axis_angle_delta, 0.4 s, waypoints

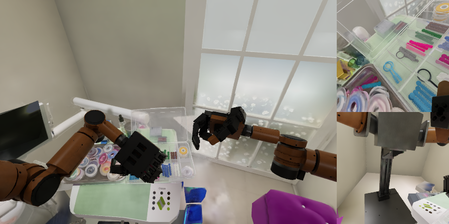R 491 -115 285, -86 49 -14, -48 -67 57, 41, tips -95 -76 147, -97 -117 150, -73 -134 148, -37 -90 43, -19 -109 35. L 511 98 91, 46 -1 -89, -4 -100 0, 28, tips -96 79 144, -87 103 145, -64 122 144, -37 91 43, -18 109 36. Base. Camera 93 -3 689, 82 2 -57, 1 -100 -1

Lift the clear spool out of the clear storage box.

right position: 0.0 0.0 0.0; rotation: -0.37 -0.45 -0.81 0.1; gripper: 3.9; thumb: 0.0 0.1 0.1; index: 0.1 0.1 0.0; middle: 0.0 0.1 0.0; ring: 0.0 0.0 -0.1; little: 0.0 0.0 -0.1
left position: -0.2 -0.1 -0.5; gripper: 2.7; thumb: 0.1 0.1 -0.1; index: 0.1 -0.3 -0.3; middle: 0.0 0.0 0.0; ring: 0.0 0.0 0.0
base: 0.0 0.0 0.0
